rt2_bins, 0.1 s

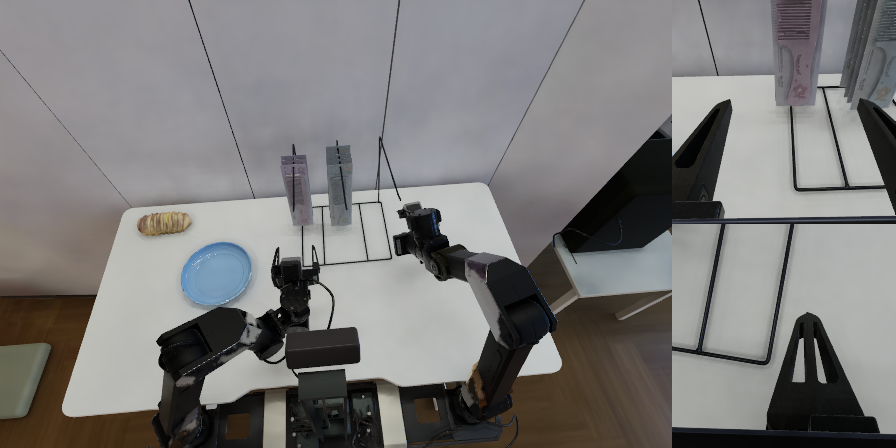R 409 -229 83, 72 13 -68, 17 -98 0, 0. L 344 63 149, 100 0 -4, 0 -100 -1, 82. Camera -91 -18 903, 56 -3 -83, -7 -100 -2

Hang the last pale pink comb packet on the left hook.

0 128 128 128 128 128 128 255 128 128 128 128 128 128 37
